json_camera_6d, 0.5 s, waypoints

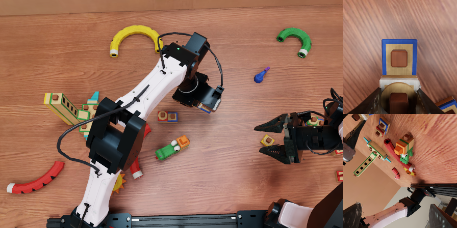R 231 65 740, -82 8 56, 30 90 31, 62. L 81 -42 891, 33 39 86, -51 84 -19, 30. Camera 908, -1 -34 -94
{"right": {"position": [0.231, 0.065, 0.740], "rotation": [0.485, -0.425, 0.764, 0.299, 0.902, 0.312], "gripper": 0.062}, "left": {"position": [0.081, -0.042, 0.891], "rotation": [0.797, 0.375, -0.473, -0.507, 0.842, -0.187], "gripper": 0.030}}

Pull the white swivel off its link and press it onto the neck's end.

{"right": {"position": [0.172, 0.043, 0.763], "rotation": [0.364, -0.304, 0.880, 0.096, 0.952, 0.289], "gripper": 0.062}, "left": {"position": [0.084, -0.020, 0.825], "rotation": [0.614, 0.293, -0.733, -0.358, 0.931, 0.072], "gripper": 0.000}}
